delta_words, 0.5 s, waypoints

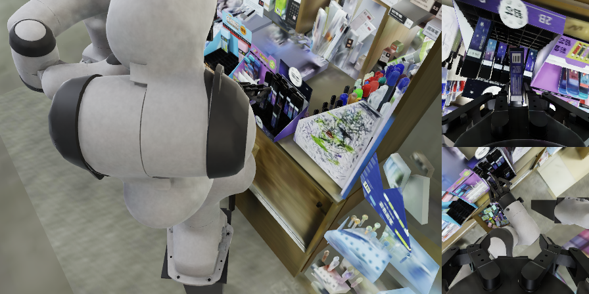R -24 496 707, 1 100 -3, -8 -3 -100, 85. L 137 793 799, 80 31 51, -59 26 77, 22. Camera 925, 0 81 58, 100 0 0

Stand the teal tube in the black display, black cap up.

R right 0 tipaway 0 L right 14 down 14 near 5 cw 1 tipright 3 close 21
